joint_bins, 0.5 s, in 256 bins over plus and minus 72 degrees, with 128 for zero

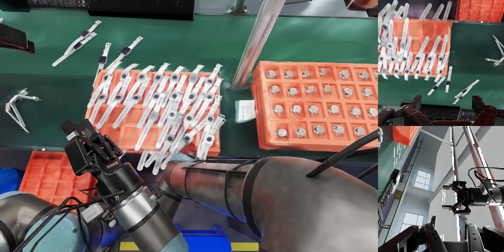R joints 155 -64 126 -260 -115 65, 221 217 362, 75 60 29, -40 5 91, 45. L joints 72 -127 112 -103 -82 -16, 369 362 410, 49 -1 -87, 0 100 -1, 88. Camera 75 -5 710, 39 1 -92, 1 -100 -1

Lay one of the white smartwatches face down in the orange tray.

129 130 125 125 127 127 131 128 128 128 128 128 128 255
